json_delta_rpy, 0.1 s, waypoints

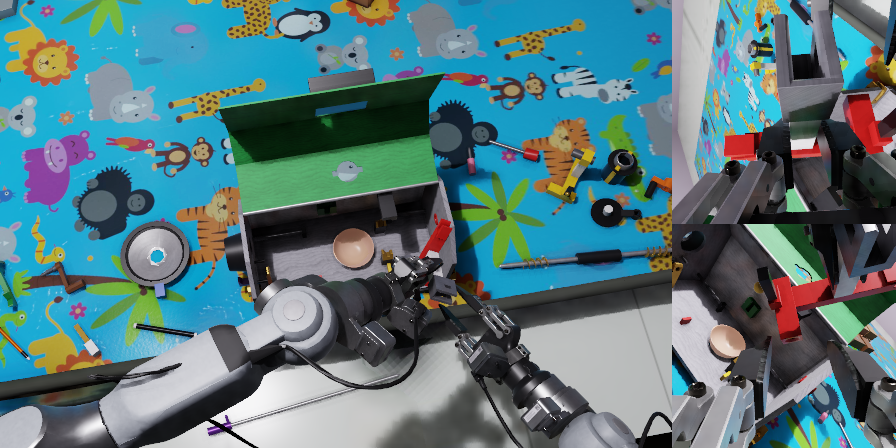R 369 -145 487, 88 41 -25, 47 -63 62, 40. L 413 -121 534, 36 -71 -60, -44 44 -78, 16. Camera 105 84 1605, 35 -6 -93, -17 -99 0

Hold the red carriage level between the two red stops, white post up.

{"right": {"position": {"x": -4.9, "y": 10.6, "z": -4.1}, "rotation": {"roll": -5.7, "pitch": -3.8, "yaw": -2.8}, "grip": 0.41}, "left": {"position": {"x": 1.3, "y": -0.8, "z": 2.9}, "rotation": {"roll": 7.3, "pitch": -1.8, "yaw": -2.6}, "grip": 0.00}}
